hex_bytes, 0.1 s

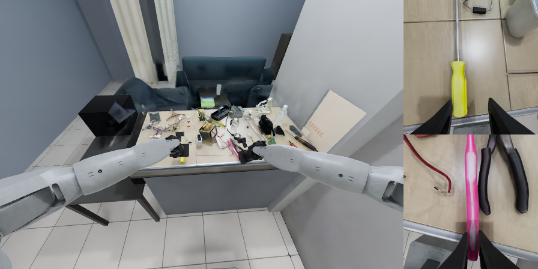R 236 679 484, -15 90 40, 95 2 32, 12. L -108 637 493, 11 88 46, 99 -11 -3, 39. Base. Head -3 45. Camera 704, 0 70 71, 100 0 0

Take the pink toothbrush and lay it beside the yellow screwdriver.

86882E74882D833810FFF8588277907408387CB8F0800800800800800
